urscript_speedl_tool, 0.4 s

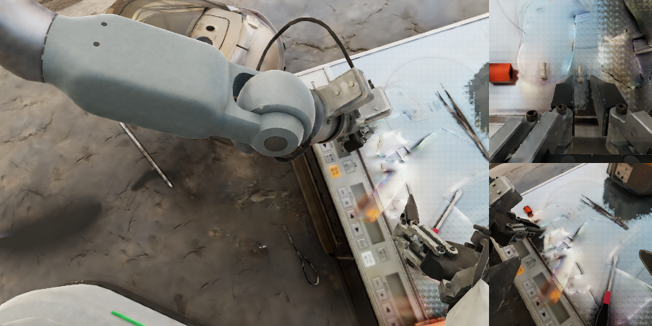R 222 481 58, 21 66 72, 96 0 -28, 101. L 179 658 224, 58 79 20, 33 0 -95, 15. Camera 864, -7 97 24, 100 7 0

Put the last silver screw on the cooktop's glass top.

speedl(in_tool([0.000, 0.000, 0.000, 0.00, 0.00, 0.00]), a=5) # right
rq_move(1) # right
speedl(in_tool([0.062, 0.000, -0.098, 0.00, -0.01, 0.00]), a=5) # left
rq_move(206) # left
